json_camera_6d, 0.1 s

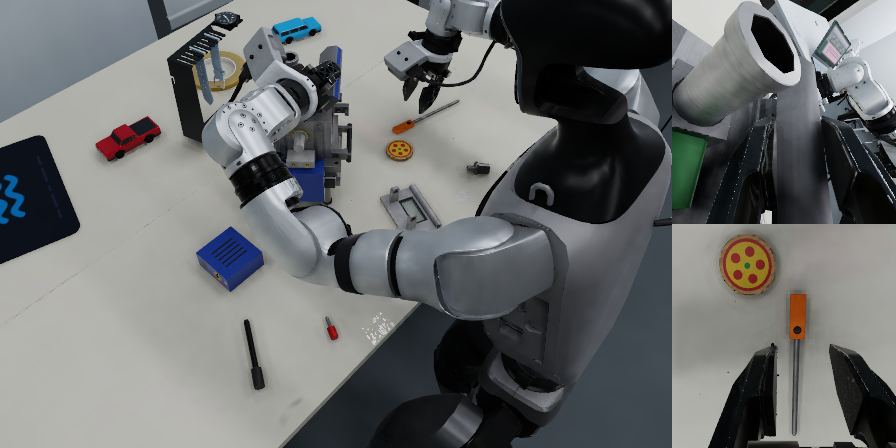R 140 -216 1000, -23 71 67, -56 -66 50, 35. L -11 -204 783, 42 -48 77, 64 -45 -63, 28. Camera 711, 0 -61 -79
{"right": {"position": [0.140, -0.216, 1.000], "rotation": [-0.794, 0.262, -0.549, -0.563, -0.657, 0.501], "gripper": 0.035}, "left": {"position": [-0.011, -0.204, 0.783], "rotation": [-0.648, -0.752, -0.119, 0.637, -0.450, -0.626], "gripper": 0.028}}

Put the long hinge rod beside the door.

{"right": {"position": [0.139, -0.216, 1.000], "rotation": [-0.794, 0.263, -0.548, -0.564, -0.657, 0.501], "gripper": 0.036}, "left": {"position": [-0.007, -0.203, 0.785], "rotation": [-0.541, -0.814, -0.212, 0.766, -0.373, -0.524], "gripper": 0.000}}
